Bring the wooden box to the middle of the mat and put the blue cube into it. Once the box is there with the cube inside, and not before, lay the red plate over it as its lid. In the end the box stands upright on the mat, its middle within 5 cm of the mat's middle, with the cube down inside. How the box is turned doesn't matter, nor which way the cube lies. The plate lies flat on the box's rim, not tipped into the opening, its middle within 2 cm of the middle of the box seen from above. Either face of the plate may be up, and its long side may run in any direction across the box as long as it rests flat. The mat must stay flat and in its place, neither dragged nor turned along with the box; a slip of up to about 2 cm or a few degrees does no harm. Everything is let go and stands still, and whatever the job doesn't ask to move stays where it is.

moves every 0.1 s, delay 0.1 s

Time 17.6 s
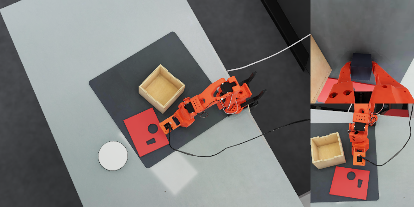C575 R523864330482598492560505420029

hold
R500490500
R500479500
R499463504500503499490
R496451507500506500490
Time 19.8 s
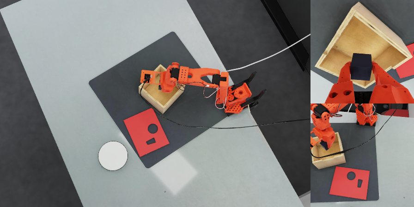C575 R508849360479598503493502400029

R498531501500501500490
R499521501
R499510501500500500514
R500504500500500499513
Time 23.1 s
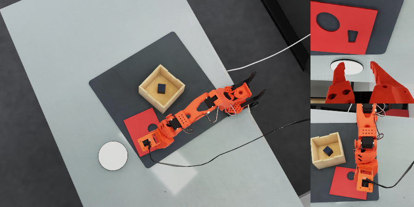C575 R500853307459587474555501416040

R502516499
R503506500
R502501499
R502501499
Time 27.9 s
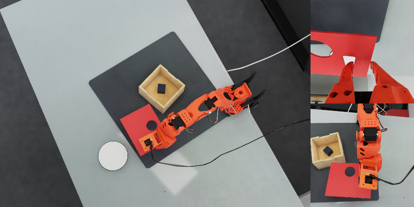C575 R502841306459587473555500417026

R503496523501506499490
R504500531501509499490
R505501534500511500490
R504500540499514502490
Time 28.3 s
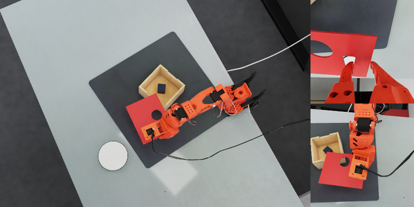C575 R505839316460589479547500412026

R505500545499516502490
R506500548499518502490
R506500547500519502490
R504504537500516502490
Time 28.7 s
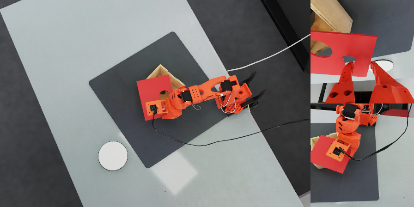C575 R508839334456589489525500403026

R502509527500512502490
R500517514500506501490
R498522505
R498519501
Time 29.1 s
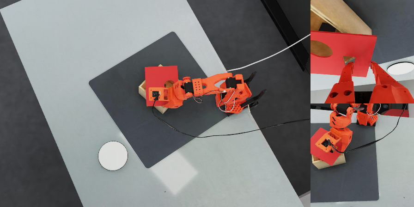C575 R509844343454589495511500401026

R499514501
R499509501
R501507500
R500505500
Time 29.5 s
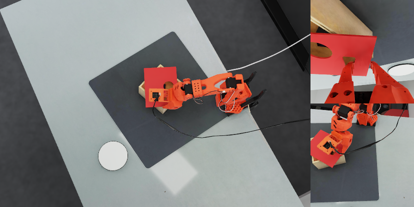C575 R508847343452587494511500401026

R500505501
R500505501
R501505500
R501504500
R500503501
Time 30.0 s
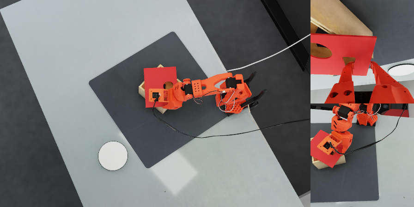C575 R508847343451587494511500401026

R501503500
R501502500
hold
hold
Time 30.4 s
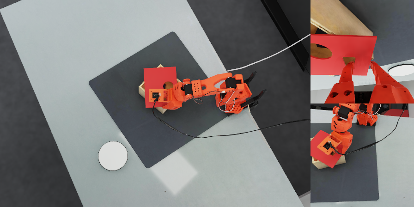C575 R508847344451587494511500401025

R500501500500500500514
R500501500500500500510
R500501500500500500508
hold
R500500500
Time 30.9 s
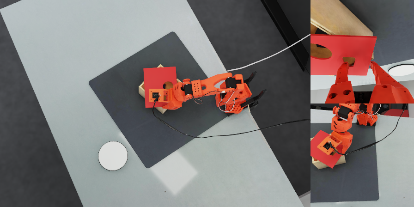C575 R508847344451587494511500401034

hold
R501499499
R501499498
R501494498
R501489499
R500476500
R500465500
R509461501500500503500
R519463503
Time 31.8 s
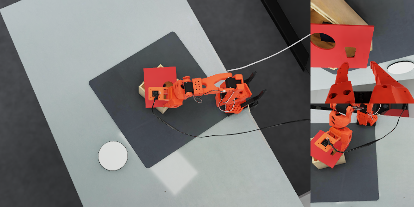C575 R510841344455589495511500401034

R519471503500500504500
R516480502499501504500
R510488501
R504493501
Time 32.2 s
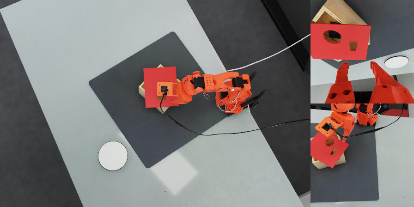C575 R516832344453588495511500401034

R502495501
R502494500
R502494500
R502494500
R501496500
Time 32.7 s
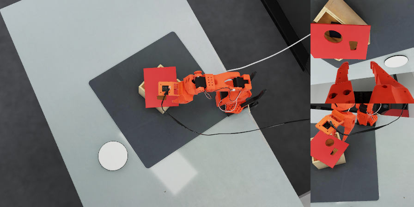C575 R517831344453588495511500401034

R501498500
R500498500
hold
hold
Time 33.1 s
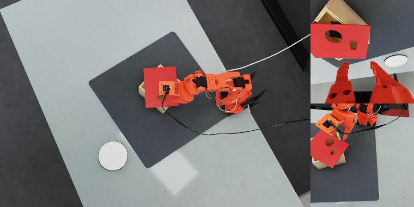C575 R517831345452588495511500401034

hold
hold
hold
hold
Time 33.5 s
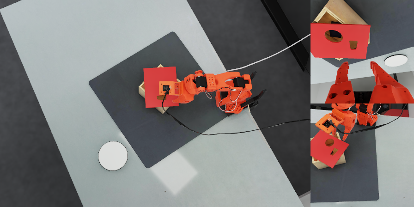C575 R517831345452588495511500401034

hold
hold
hold
hold
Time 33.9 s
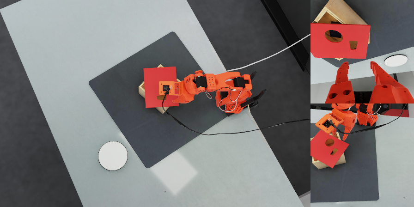C575 R517831345452588495511500401034

hold
hold
hold
hold
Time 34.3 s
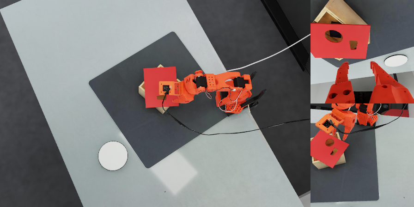C575 R517831345452588495511500401034

done
